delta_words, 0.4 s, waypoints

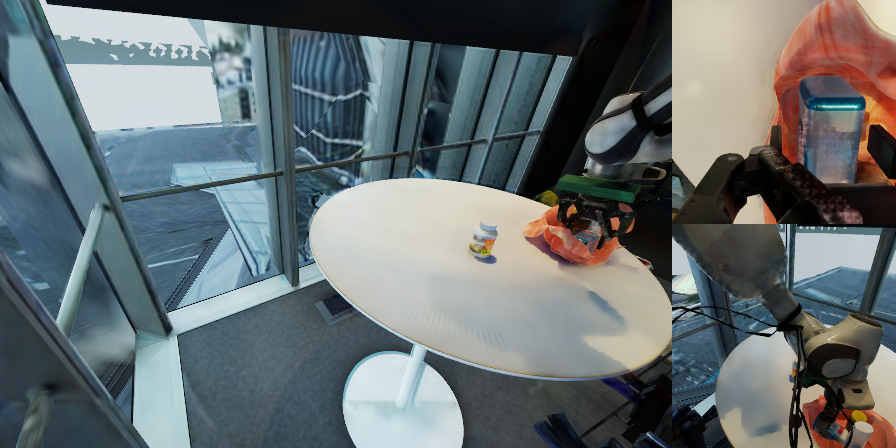R 652 376 588, 6 99 -10, -51 12 85, 66. Camera 427, 1 50 87, 100 -2 0

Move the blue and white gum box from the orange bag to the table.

R down 1 near 1 tipnear 1 close 40
